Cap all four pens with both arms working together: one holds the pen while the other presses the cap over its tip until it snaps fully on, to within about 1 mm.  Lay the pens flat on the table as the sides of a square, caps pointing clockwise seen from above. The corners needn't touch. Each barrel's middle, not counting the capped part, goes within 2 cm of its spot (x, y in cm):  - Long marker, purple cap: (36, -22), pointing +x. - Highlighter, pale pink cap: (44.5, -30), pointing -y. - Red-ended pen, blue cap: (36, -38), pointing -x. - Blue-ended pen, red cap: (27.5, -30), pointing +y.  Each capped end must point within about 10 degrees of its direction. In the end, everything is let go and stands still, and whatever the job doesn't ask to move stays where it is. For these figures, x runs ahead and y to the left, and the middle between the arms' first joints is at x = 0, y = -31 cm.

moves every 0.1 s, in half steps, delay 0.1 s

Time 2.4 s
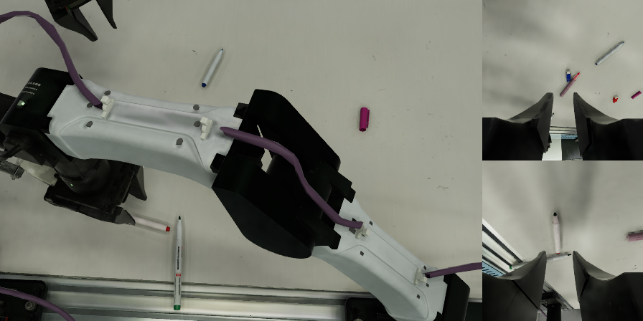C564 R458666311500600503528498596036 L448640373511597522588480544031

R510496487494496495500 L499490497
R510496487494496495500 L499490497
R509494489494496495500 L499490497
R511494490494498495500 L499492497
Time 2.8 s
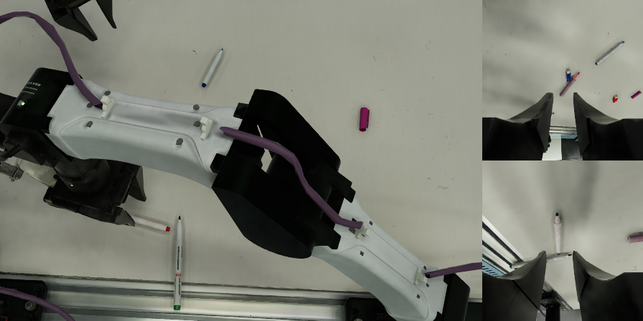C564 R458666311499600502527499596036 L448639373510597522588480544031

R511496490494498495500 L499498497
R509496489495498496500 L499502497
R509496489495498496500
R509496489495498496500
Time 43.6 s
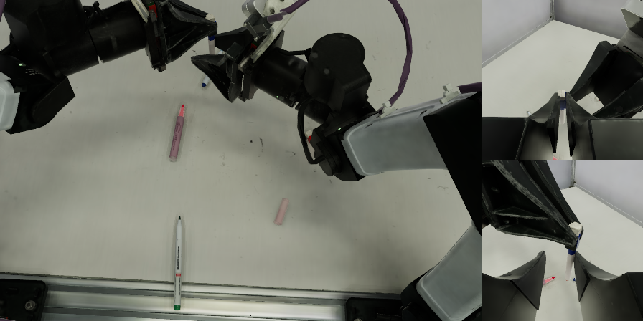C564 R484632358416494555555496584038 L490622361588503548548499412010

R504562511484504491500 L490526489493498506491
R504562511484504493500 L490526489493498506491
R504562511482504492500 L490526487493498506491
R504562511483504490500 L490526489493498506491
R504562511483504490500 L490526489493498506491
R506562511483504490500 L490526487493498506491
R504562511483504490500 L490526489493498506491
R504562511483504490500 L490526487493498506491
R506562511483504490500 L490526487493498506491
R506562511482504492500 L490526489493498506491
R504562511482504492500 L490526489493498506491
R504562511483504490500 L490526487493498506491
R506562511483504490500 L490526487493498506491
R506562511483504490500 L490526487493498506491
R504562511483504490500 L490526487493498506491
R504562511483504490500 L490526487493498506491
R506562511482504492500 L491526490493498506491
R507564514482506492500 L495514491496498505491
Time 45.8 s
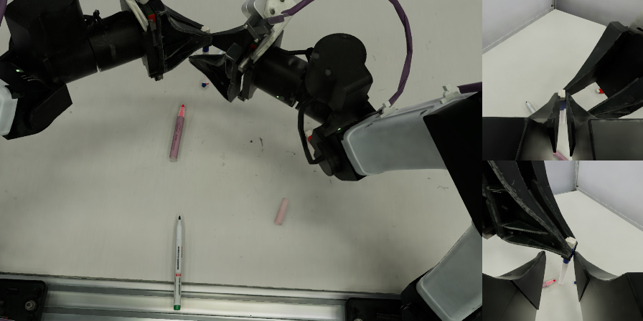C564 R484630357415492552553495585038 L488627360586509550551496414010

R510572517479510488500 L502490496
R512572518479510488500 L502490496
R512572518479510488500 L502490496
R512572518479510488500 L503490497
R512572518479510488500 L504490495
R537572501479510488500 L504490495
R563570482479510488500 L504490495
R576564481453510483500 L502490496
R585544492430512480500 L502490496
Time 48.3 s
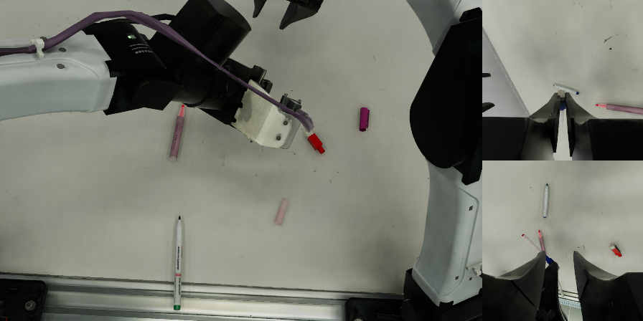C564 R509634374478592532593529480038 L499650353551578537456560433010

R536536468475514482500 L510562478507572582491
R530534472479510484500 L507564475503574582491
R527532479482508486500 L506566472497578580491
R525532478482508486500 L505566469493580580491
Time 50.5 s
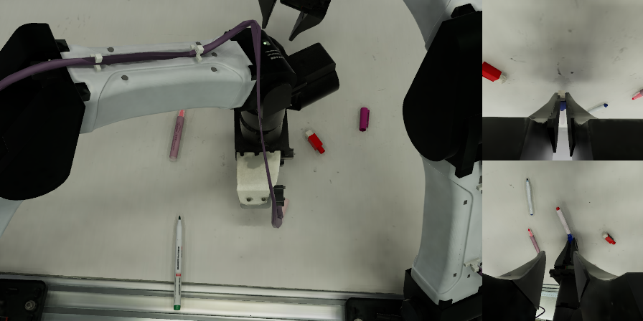C564 R512636371486596525593521471038 L505671349503599516400504496010

R510514491494502495500 L489530484493504510491
R510510493495502496500 L489530484493504510491
R509510495 L489528486493504510491
R509510495 L488520488494502508491
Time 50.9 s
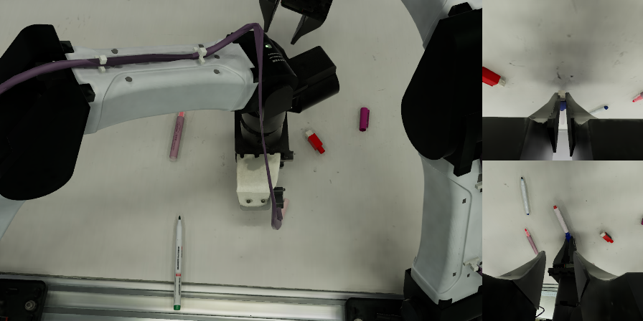C564 R513637371488596524593519470038 L505673348502599515400502497010

R507510494 L491508491496502505491
R507510494 L492500494
R507510494 L494498495
R507510494 L494498495
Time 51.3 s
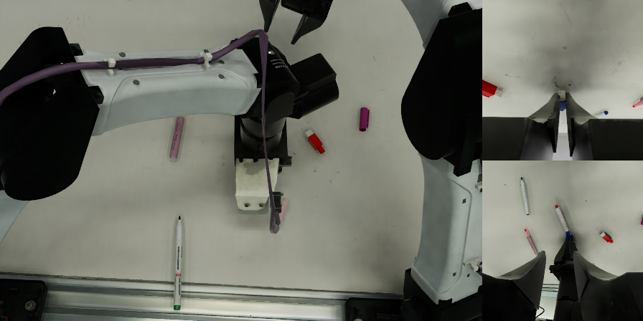C564 R513637371488596524593519470038 L504676347500599514400500498010

R507510494 L495496496
R507510494 L495496498
R507508494 L495496498
R505508494 L495496498
R504506495 L495496498
R503504497 L495496498
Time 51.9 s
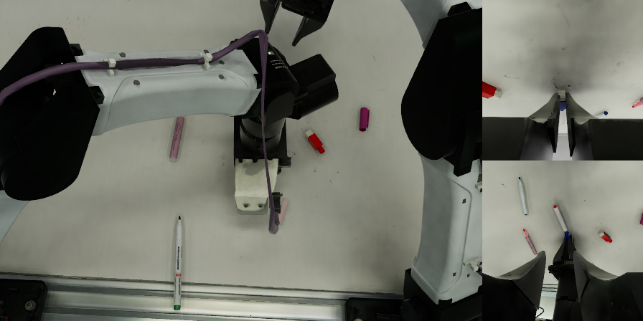C564 R513638370489597523594518470038 L504676347500599514400500499010

R503504497 L495494498
R503502499 L495496496
R503502499 L496494498
R503502499 L498498499
R503502499 L498502499
R503502499 L498502499
L496504498
L496504498
L498504499
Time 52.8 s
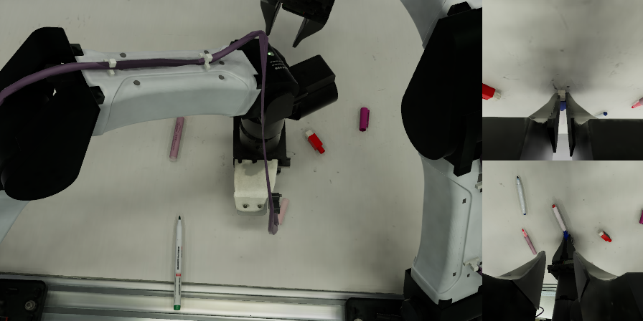C564 R514638370489597522594518470038 L504676347499599513400499499010

L500500500500500500531
L500500500500500500531
L500500500500500500527
hold
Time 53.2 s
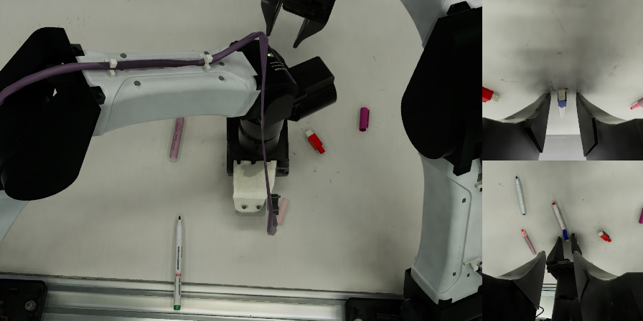C564 R514639370489597522594518469038 L503677347499599513400499499038

hold
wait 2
R526500490 L501480498
R554500478499500497500 L501462498
R594498461501500494500 L502442496
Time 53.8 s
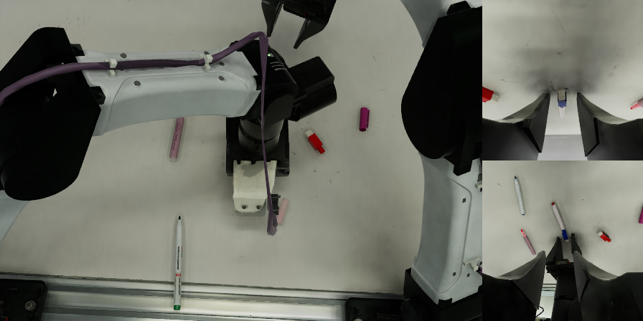C564 R514639370489597522594517469038 L503677347499599513400499499040

R618476452509498495500 L505422498
R629458450519494496500 L507404499502494495500
R632454454522492495500 L503392497502488495500
R618466461520490494500 L491404500502460490500
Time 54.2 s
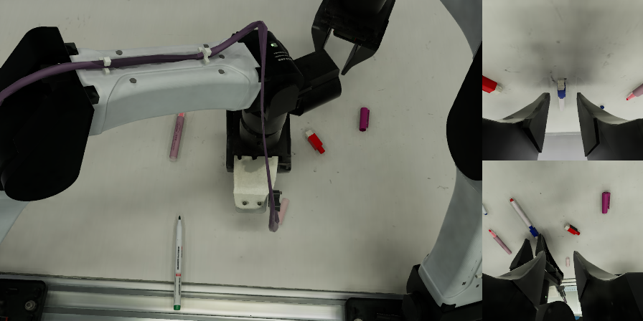C564 R534642360494599516592511463038 L503671346497599512400497499040

R604478468517488492500 L477422503502432486500
R577488475512486492500 L463446503498410484500
R556488483511486494500 L459456504499398482500
R528486495512486497500 L464456508500392480500
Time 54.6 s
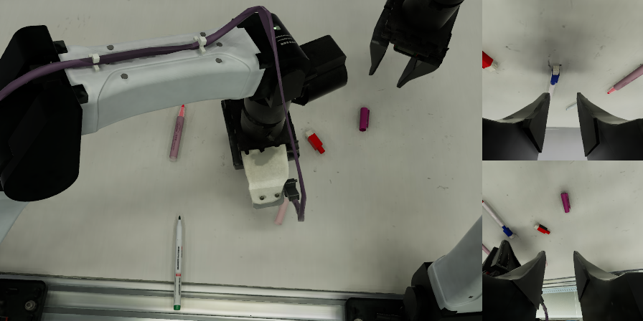C564 R551640354497598519592510463038 L501666345495599511403498474040

R513484501512488499500 L464460512499388478500
R501484503512490499500 L465462515499384478500
R498484504511492500500 L464470512499384478500
R498484504511494500500 L465472509498384479500
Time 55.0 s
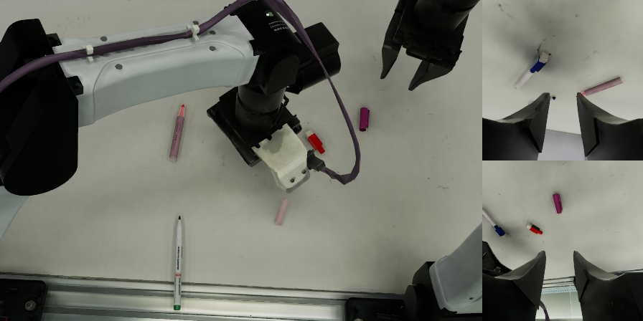C564 R554640353498598520593509466038 L495665346495599510426503432040

R498484504511494500500 L468476508498384479500
R498484504511494500500 L470478509497384481500
R498484504511494500500 L472478509497384481500
R498484504511494500500 L473480508499384482500
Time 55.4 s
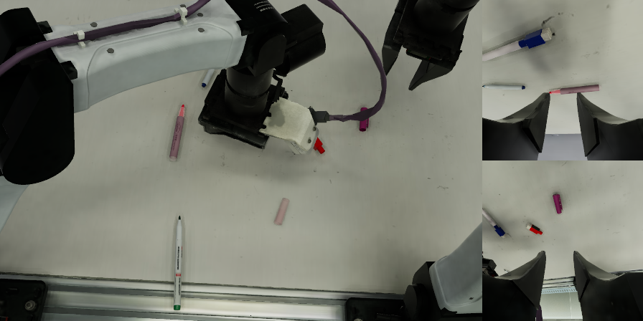C564 R554640353498598520594509466038 L488665347495600508469506405040

R498484504511494500500 L473484506499386482500
R497484503509496500500 L473486506498386484500
R497490503506498501500 L470486504498386486500
R497498503 L470484504498386486500
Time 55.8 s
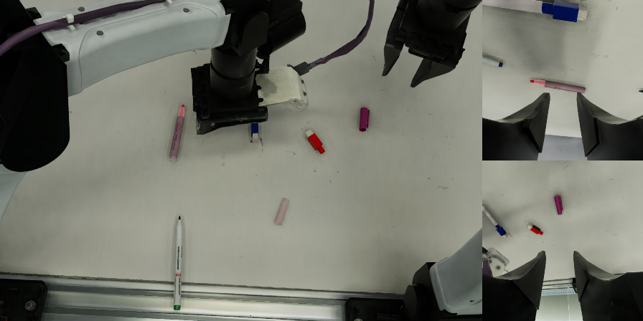C564 R554638353498597524594510468038 L483666348494600505519506402040

R497502503 L472484505499384487500
R497504501 L473480506500386485500
R497504501 L480476511505386485500
R497504501 L483472514507386484500
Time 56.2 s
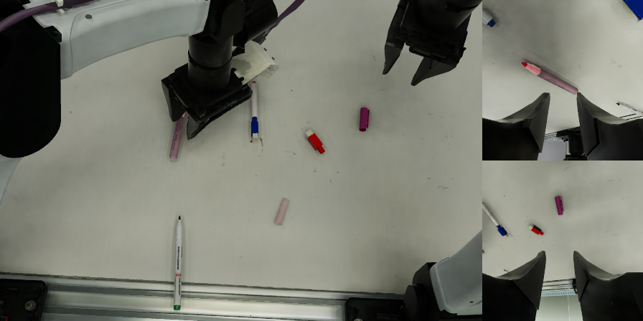C564 R554638353498597524594510468038 L477669347491600499564505423040

R497504501 L484474517507386484500
R496504500 L488478517507394485500
R496504500 L490482517508402488500
R496504500 L501492518508426488500
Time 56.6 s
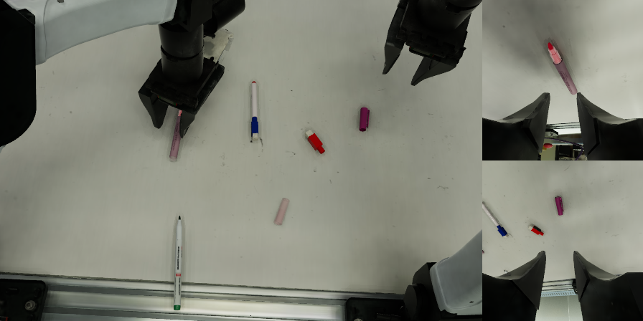C564 R554638353498597525594510468038 L471669347492600496593506463040

L508500517508448488500
L512492516508468486500
L514484517510480487500
L513478519510486487500
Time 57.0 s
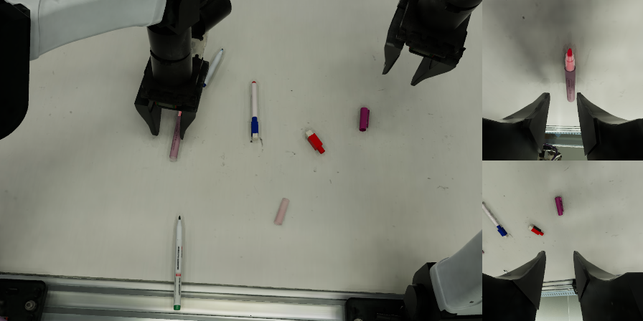C564 R554638353498597525594510468038 L471673347493600495599506484040

L512474518509488489500
L510472517509490489500
L509470515507490490500
L509470515507490490500
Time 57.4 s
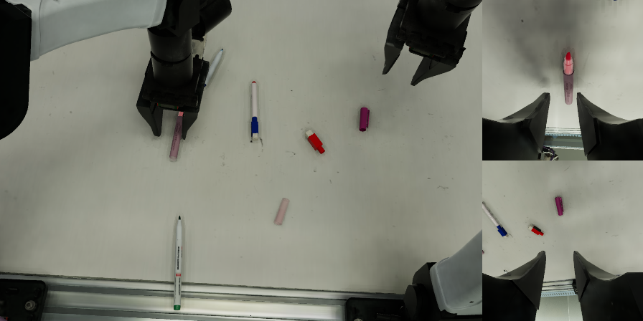C564 R554638353498597525594510468038 L471673348494600496599506486040

L509470515507490490500
L509470515507492490500
L508470517507492490500
L508470517507492490500
L508470517509492491500
L508470517509492491500
L508470517509492491500
L506470516507492490500
L506470516507492490500
L507472514507492490500
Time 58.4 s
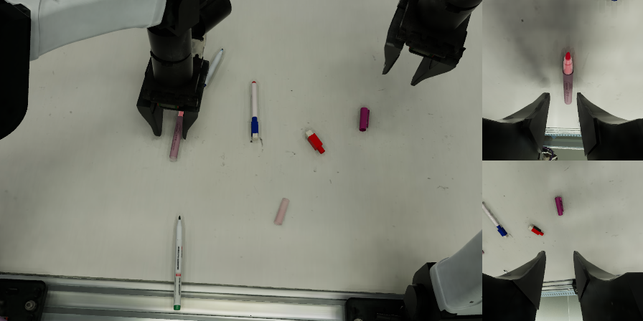C564 R554638353498597525594510468038 L471673348494600496599505487040

L507476514506494492500
L508478512506494492500
L506480511505494494500
L506480511505494494500
L506480511505494494500
L506480511505494494500
L506480511505494494500
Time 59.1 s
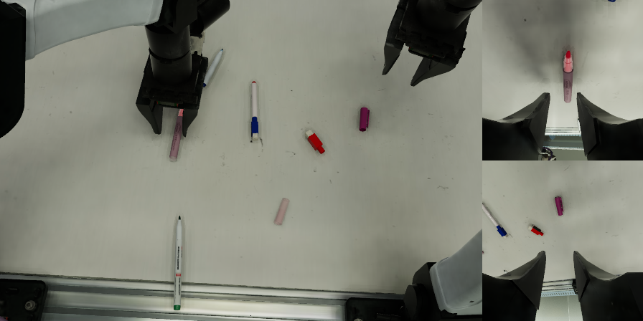C564 R554638353498597524594510468038 L471672348495600497599505488040

L506480511505496494500
L506482511505496494500
R483510484497500501500 L506484511505496494500
R466522467494500499500 L507484510505496494500
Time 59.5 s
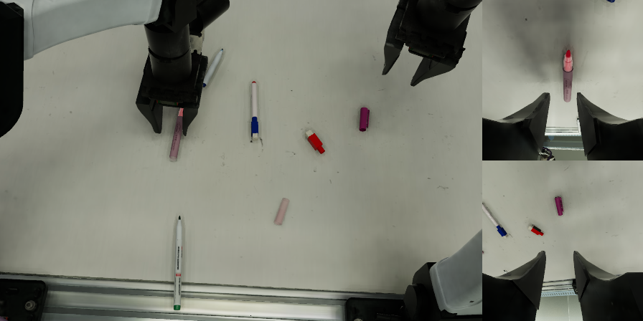C564 R554638353498597524594510468038 L471672348495600497599504489040

R436540441487500499500 L507484510505496494500
R417542426489500500500 L505484509505496494500
R409540420492502499500 L505486509504496495500
R412538422495504498500 L503486508502498495500
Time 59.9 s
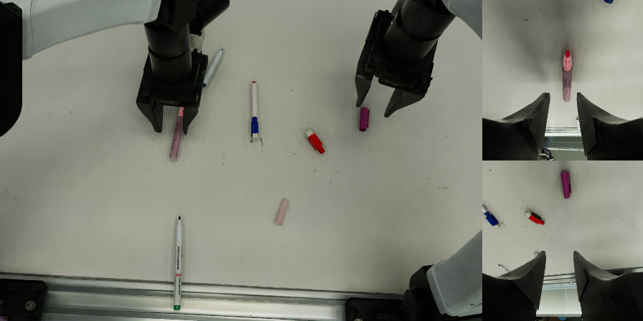C564 R544648343497599513595507470038 L472671349496600498599504489040

R414538427495508498500 L503488508502498495500
R414544429493510497500 L503488508502498495500
R414548427490510498500 L503488508
R412550428490510498500 L503488508
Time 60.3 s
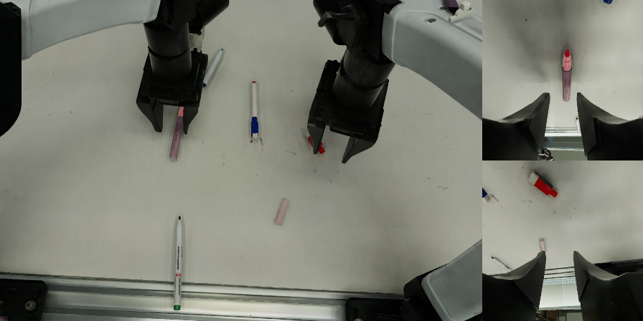C564 R529656329499600505596503472038 L472671349496600498599504489040

R421550436492512499500 L503488508
R429552442492512499500 L503488508
R455548464494512499500 L504490506
R473542482496510500500 L505494504
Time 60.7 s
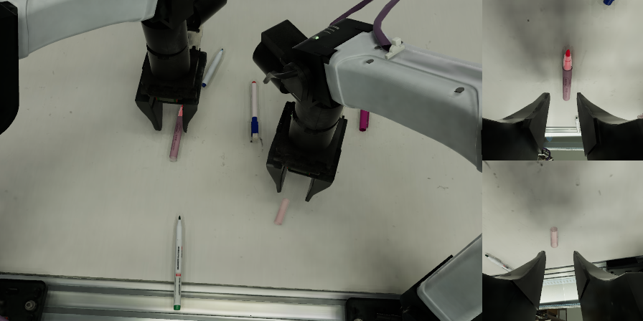C564 R517665319501600500596499471038 L472670349497600498599502490040

R486526496499508502500 L504498502
R494512499499506502500
R496502500
hold
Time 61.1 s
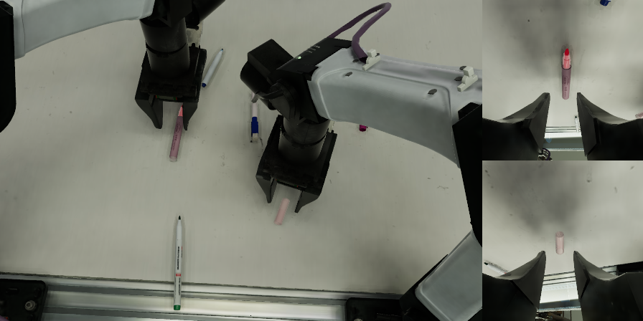C564 R515669317501600499595499468038 L472669350498600499599502490040

R500498496
R501498494
R501498494
R502498495
R502498495
R502498495
R501498492
R502498495
R502498495
R502498495
R501498492
R501498494
R502498495
R502498495
R502498495
R502498495
R502498495
R502498495
R502498495
R502498495
R502498495
R503506493 L504510506
R503516493 L508518512
R503526493 L508530512
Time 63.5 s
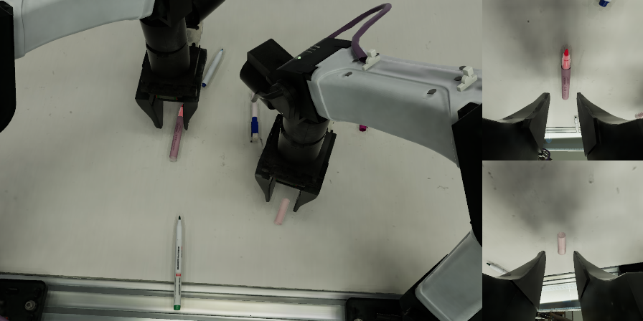C564 R515669318500600500594500467038 L472669350499600499600501490040

R502532495 L508538512
R498524499 L504542506
R494520504 L501542503
R493518506 L498540499
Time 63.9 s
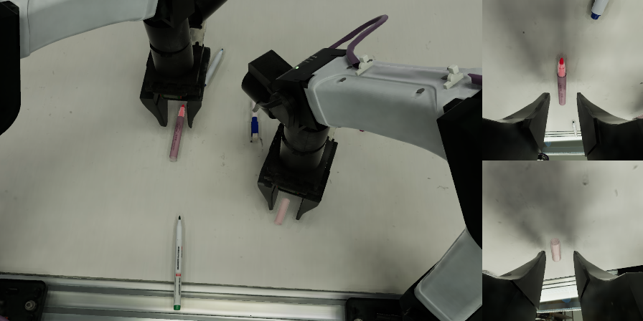C564 R516673316502600497594497467038 L474671352500600501600500490040

R494518504 L497540497496498505500
R495520502 L494542495496498505500
R495520502 L491546491493498506500
R494520504 L490548489492500508500
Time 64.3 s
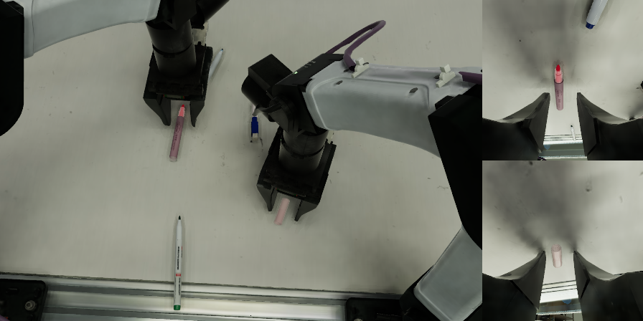C564 R516676316502600498594498466038 L475673353501600502600499490040

R495514502 L488544488492500508500
R495512502 L488540488492500508500
R495512502 L486534487492500508500
R495512502 L488532488492500508500
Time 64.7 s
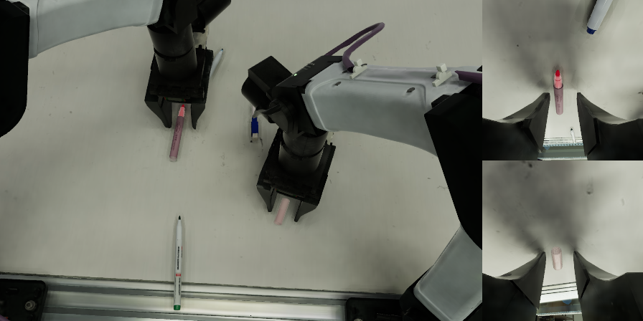C564 R516676316502600498594498466038 L475674353501600502600499490040

R495512502 L488532488492500508500
R495512502 L488532488492500508500
R495512502 L488530488493500506500
R495512502 L488530488493500506500
R495512502 L488528488493500506500
R495512502 L489522491495500506500
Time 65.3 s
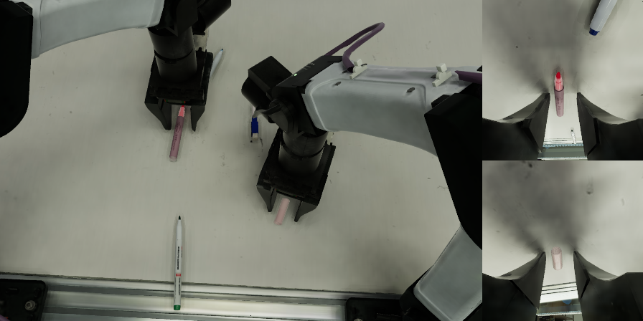C564 R516676316502600498594498466038 L475676353500600501600500490040

R495512502 L491520491496500505500
R495512502 L491520491496500505500
R495512502 L491520491496500505500
R495512502 L491520491496500505500
R495512502 L491520491496500505500
R495512502 L491518491496500505500
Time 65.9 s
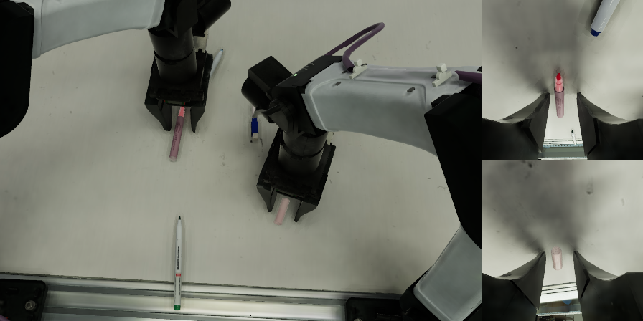C564 R516676316502600498594498466038 L475676352500600501600500490040

R495512502 L492514494
R495512502 L494514495
R495512502 L494512495
R495512502 L494514495
R495512502 L494512495
R495512502 L494514495
R495512502 L494512495
R495512502 L494512495
R495512502 L494512495
R495512502504500502462 L494514495497500503460
R495512502504500502462 L494512495497500503460
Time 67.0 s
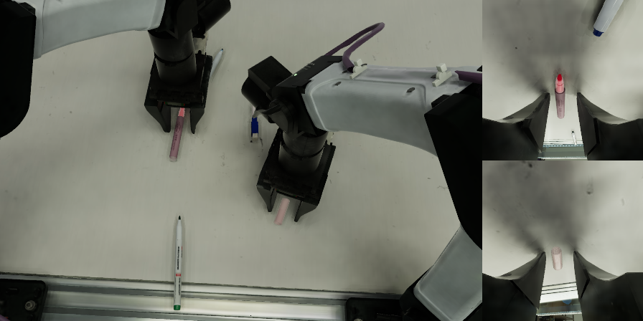C564 R515676316501600498594498466032 L474677352500600501600500490033

R500510500502498501475 L494512495497500503474
R503506499501498498489 L492512494496500505490
R503506499501498498489 L492512494496500505490
R503506499501498498489 L492512494496500505490
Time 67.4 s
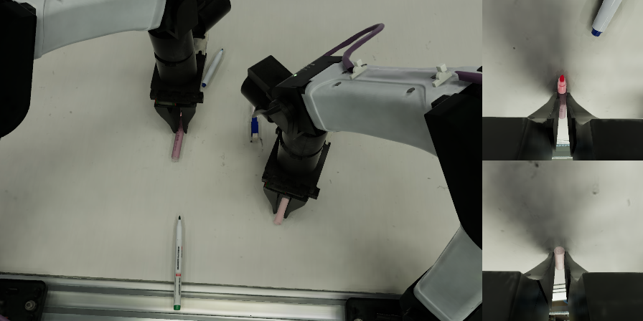C564 R515676317500600498594500466012 L475677352501600500600500491011

R503506499 L492512494
R503506499 L492512494
R503506499 L492512494
R503506499 L492512494
R503506499 L492512494
R503506499 L492510494
R503506499 L492510494
R503506499 L492510494
R503484499 L494490495
R503464499 L492470494
R503444499 L493450497
R501422503 L496428500
R495400511506498505490 L500406504506502496490
R493386515510496507490 L501392507508504492490
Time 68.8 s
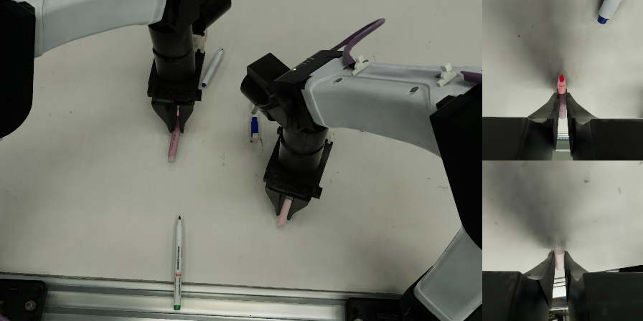C564 R515673315502600495594497466013 L474673351498600497600502491011

R486386527521480522490 L503394508524518471490
R480390539530462535490 L507388514540532450490
R473398551543448546490 L510392522558544434490
R463400563552440551490 L525398537569550423490
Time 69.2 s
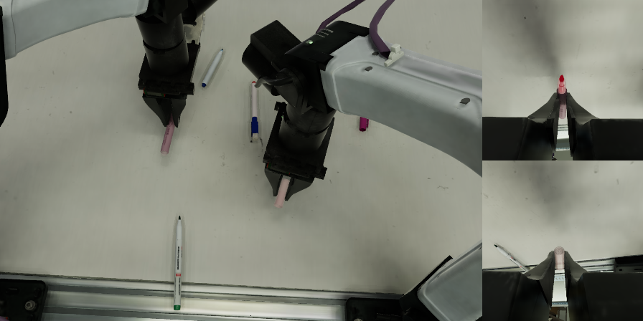C564 R514660318493600504597507475012 L472666349505600501599495484011

R451404575562438554490 L539414555579554421490
R448406578568436554490 L548426559585554422490
R448410578573438552490 L550426560591554424490
R449410576578438550490 L554414561598550423490
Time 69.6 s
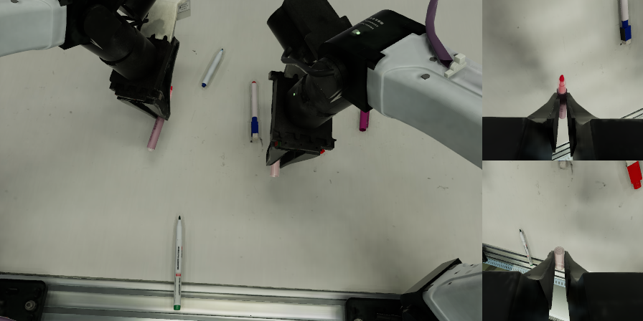C564 R509649327469592522595531504013 L470660349536591522588474461011

R446406577584442548490 L558398567608546425490
R443398580591444547490 L559386568614544426490
R441392583596448545490 L558378567619538428490
R441386583600452545490 L556370566623534430490
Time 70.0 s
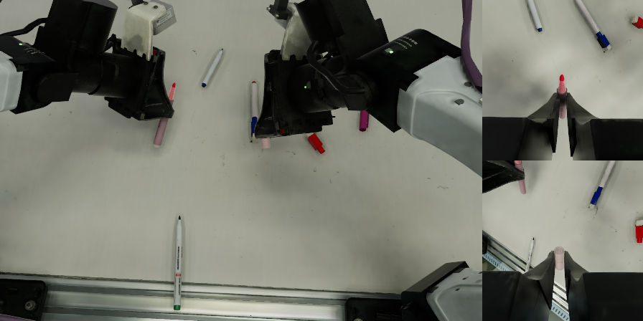C564 R504643335446575537583541537013 L473660352563566540572470437011

R442378586606458543490 L557368565620526433490
R442372586610462542490 L556368562618522436490
R442364586616468540490 L558390556594516450490
R442356586620472540490 L555406549576512462490
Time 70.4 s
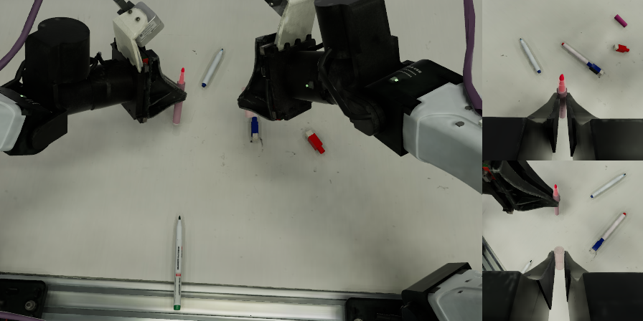C564 R498637344429550549568534565013 L478656358578534552560481422011

R443362584615480538490 L542406538560508470490
R444374578605486534490 L531400525548506475490
R448394562582490528490 L523400517540506478490
R455406548563492521490 L518414513533506484490
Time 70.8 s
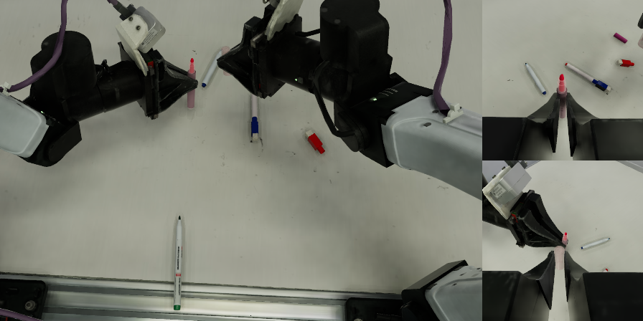C564 R492631354421522556560515579013 L481656362581520555557488419011

R467414525545494516490 L516426509528506486490
R480418515536496514490 L516432507525506489490
R488418512531498514490 L515434507525506489490
R492422514527500512490 L515434507525506489490
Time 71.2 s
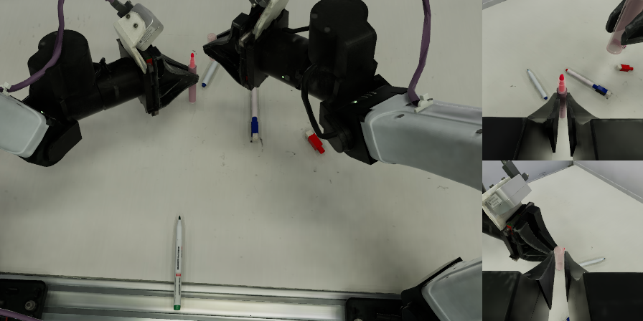C564 R487628358418510557557506582013 L482653363582516555557490419011

R492428512526500511490 L515434507525506489490
R493432510524498511490 L515434507525506489490
R493434510522498510490 L515434507525506489490
R493436510522498510490 L515434507525506489490
